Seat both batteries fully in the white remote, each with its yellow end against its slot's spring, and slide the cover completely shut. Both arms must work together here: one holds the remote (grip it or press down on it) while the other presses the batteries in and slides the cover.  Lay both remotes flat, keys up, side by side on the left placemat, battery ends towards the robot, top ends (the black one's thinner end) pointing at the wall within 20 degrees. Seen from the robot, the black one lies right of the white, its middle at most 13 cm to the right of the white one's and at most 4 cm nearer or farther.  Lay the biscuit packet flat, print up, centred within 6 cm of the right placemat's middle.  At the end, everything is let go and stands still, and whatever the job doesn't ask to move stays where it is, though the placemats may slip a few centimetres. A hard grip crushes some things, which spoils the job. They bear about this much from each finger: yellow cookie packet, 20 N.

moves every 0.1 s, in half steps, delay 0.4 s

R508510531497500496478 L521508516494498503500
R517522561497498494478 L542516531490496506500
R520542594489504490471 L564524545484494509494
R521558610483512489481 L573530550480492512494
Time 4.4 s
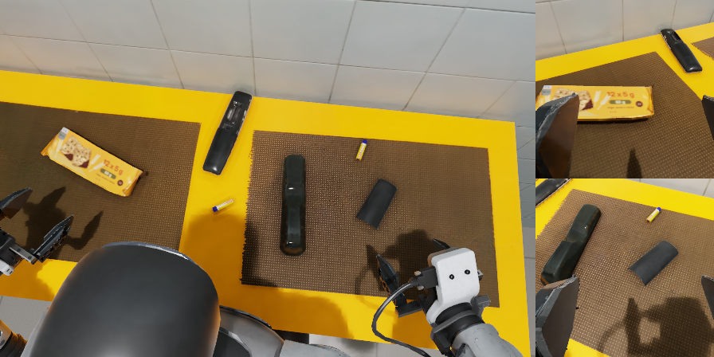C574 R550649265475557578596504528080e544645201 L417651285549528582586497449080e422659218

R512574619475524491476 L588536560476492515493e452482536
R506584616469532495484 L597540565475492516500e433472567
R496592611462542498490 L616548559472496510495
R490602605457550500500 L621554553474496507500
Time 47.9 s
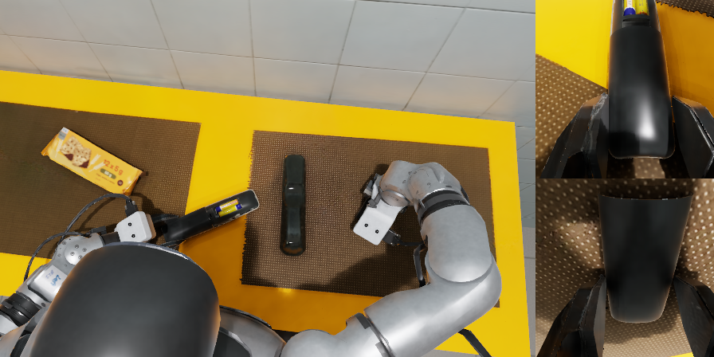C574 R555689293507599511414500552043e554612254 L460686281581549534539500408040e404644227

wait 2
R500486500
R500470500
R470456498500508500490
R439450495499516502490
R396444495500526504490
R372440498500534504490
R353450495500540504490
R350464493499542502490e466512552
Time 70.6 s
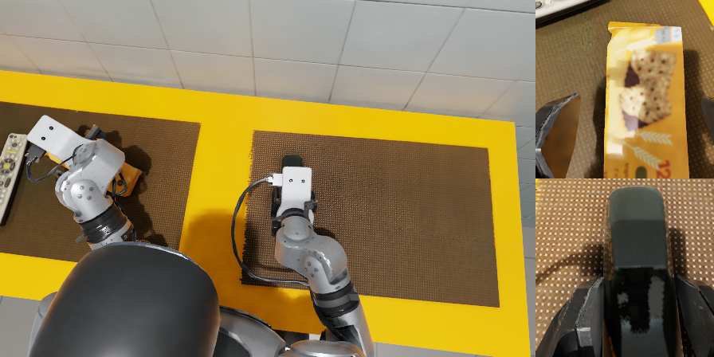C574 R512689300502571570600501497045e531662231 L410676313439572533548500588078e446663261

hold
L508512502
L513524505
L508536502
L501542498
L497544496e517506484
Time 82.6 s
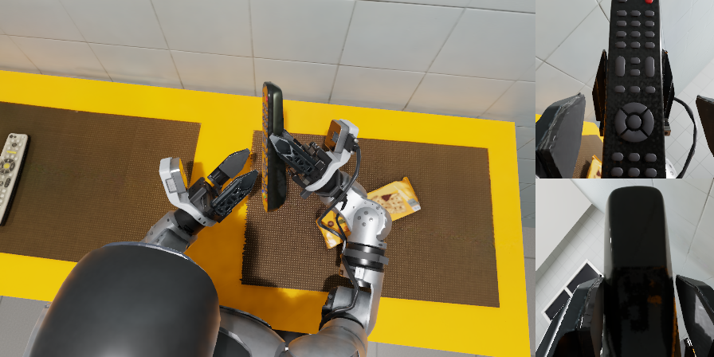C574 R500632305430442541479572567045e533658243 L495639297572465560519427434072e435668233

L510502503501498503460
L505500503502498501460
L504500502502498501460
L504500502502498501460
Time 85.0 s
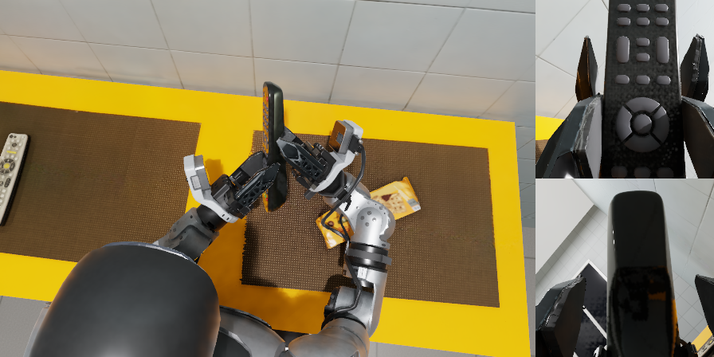C574 R504633305430441541479571567071e535657242 L501640299572465560520428434047e440668235

R579514419495534407505 L359548527496486534490
R580512418495534407500 L354546525495484536490
R583510419497534403500 L348546522490480540490e435448466
R588510422496534401500 L347548521486476544490e444444468
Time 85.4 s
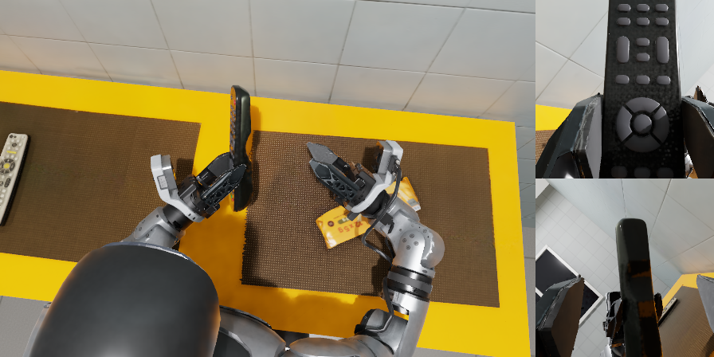C574 R517640297421468552510578562074e545652231 L487645300575473561529431434047e428665233

R594512425497536399500e481450407 L344548517481476549490
R600510426498536397500e463460411 L341548514479476552490
R594510434497534408500 L337544509478474554490
R585508441495530418500 L334542505476474558490
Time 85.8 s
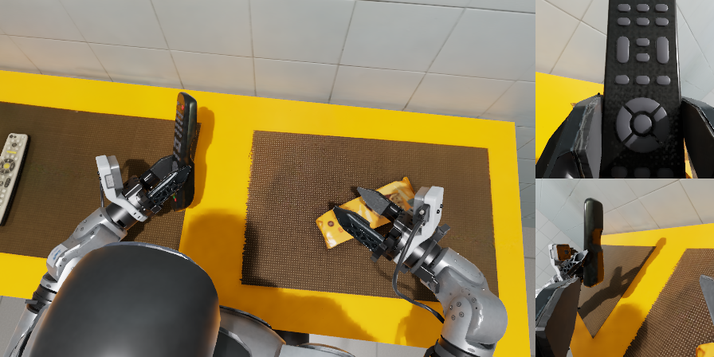C574 R532646279431523569566557548078e551640208 L460656303572498569553438442047e412654227

R556500466500520448500 L334542503473474560490
R535496485501510473500 L333540500469474563490
R522496496501506489500 L329542494466472568490
R521498495499506493500 L327540490464472572490e483456520
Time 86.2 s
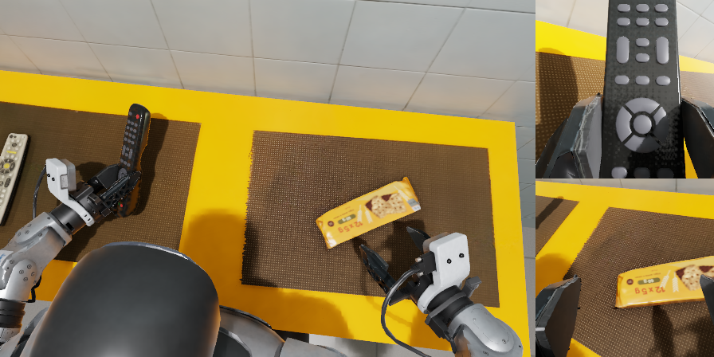C574 R544649268460551576592521534078e547634195 L438665303562527574574449456047e405644224

R519500494498508495500 L345532490467474566490e487466525
R519500494498508495500 L359524489470478561490
R515500497497506496500 L405506495484484539490
R511502497 L441496501493488521490
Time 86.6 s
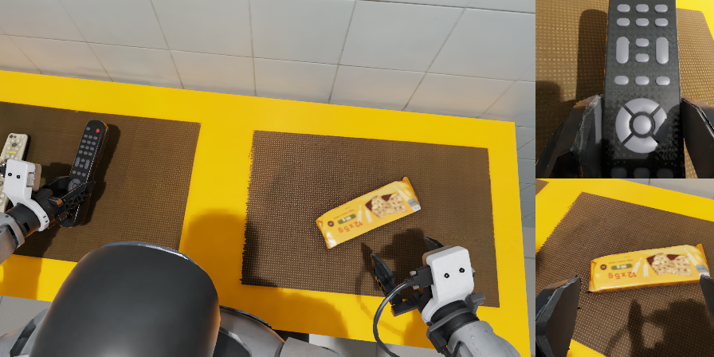C574 R548649266471555578595506531078e544633191 L414675301538561570592472474047e400634225

R505502498 L465490502499492511490
L470488505503494508490
L473484508504496509490
L473484508504494509490
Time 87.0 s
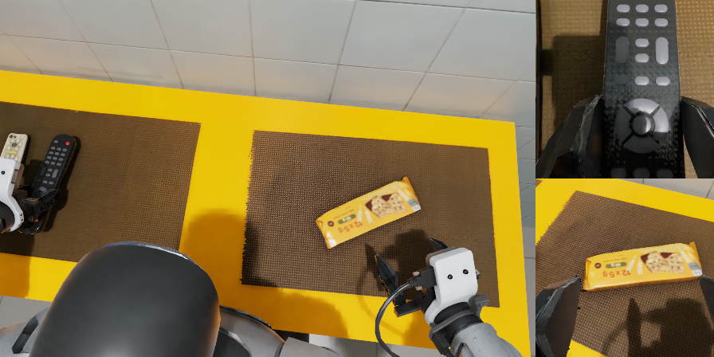C574 R550649266474556578596505529078e544633191 L397680299514579560599495484047e398629229

L478488507503496506490
L486492504
L492496503
L499496502
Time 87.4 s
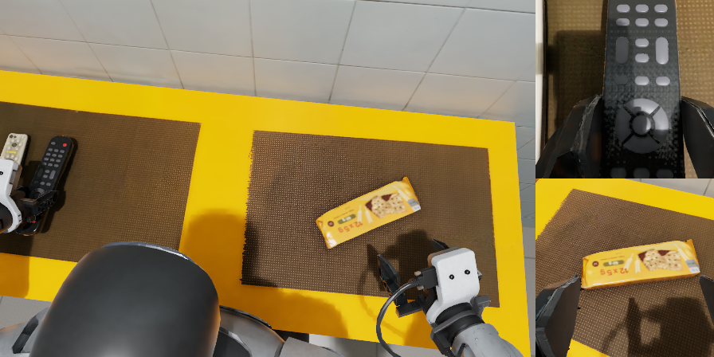C574 R550649265474557578596505528078e544633191 L396680298512579560599496485047e398629229

L499498502
hold
hold
hold
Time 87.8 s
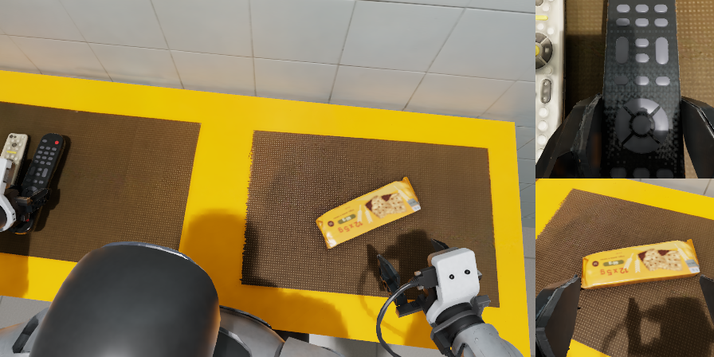C574 R550649265475557578596505528078e544633191 L393679299509579561599499487047e398629229

L503512499
L503522499
L503528499
L499530497
L499524497
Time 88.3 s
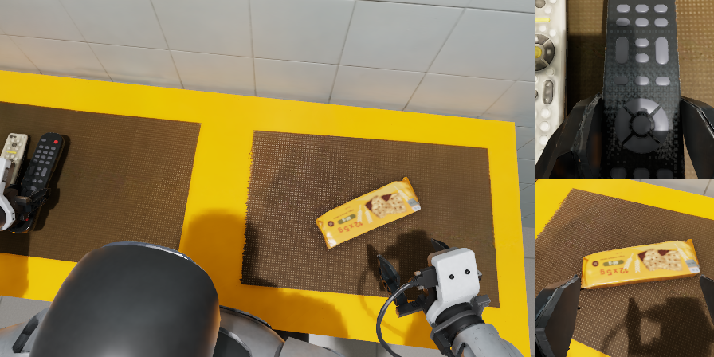C574 R550649265475557578596505528078e544633191 L393679299509579561599499487047e398629229

L499518497
L500510496498498499515
L499506497498498499515
L501504498500498500513
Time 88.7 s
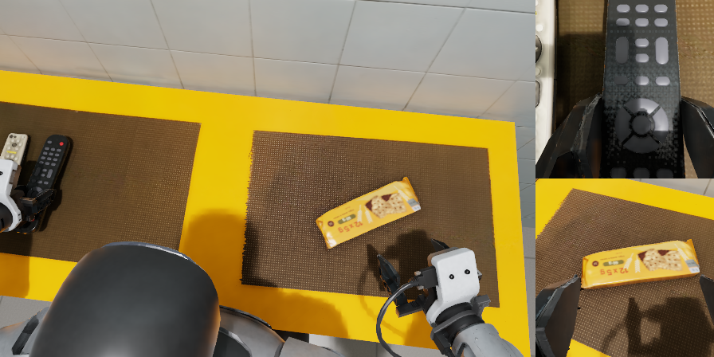C574 R550649265475557578596505528078e544633191 L394683299509579561599499486047e398630229

L501504498
L502506496
L502504496
hold
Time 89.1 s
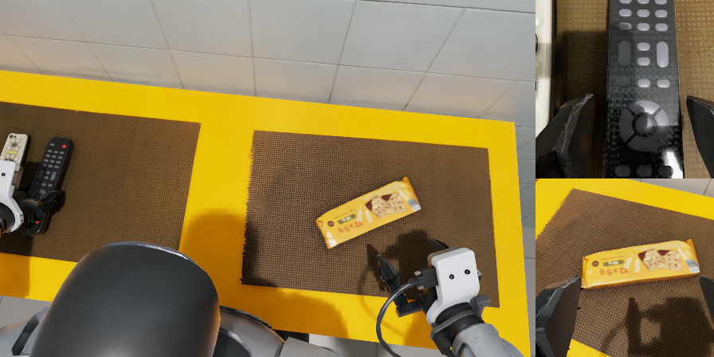C574 R550649265475557578596505528078e544633191 L393684299509579561599499486060e398631230

hold
hold
L501460494
L498418490
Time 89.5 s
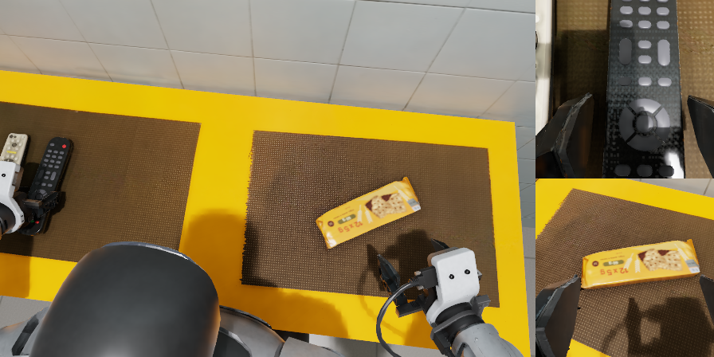C574 R550649265475557578596505528078e544633191 L394684299509579561599499487061e398631229

L520410483514510491509
L542418488531520485509
L562424476545530479513
L570416471555536481509
L579410467561540483506
L581410466562540485500
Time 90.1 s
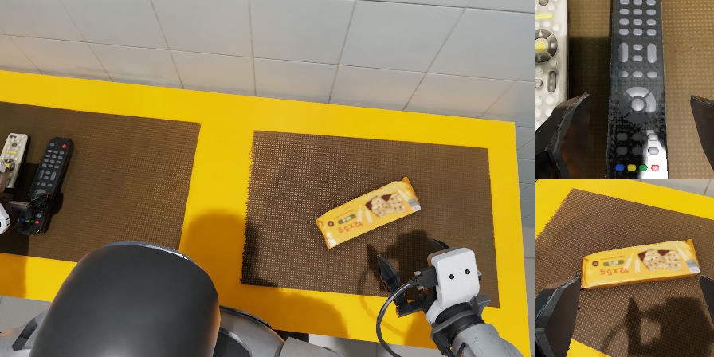C574 R550649265475557578596505528078e544633191 L395675295512577563599497485067e399627224

L573424468553534489500
L563436470543528491500
L540464480525518495500
L521482491510510498500e513512493
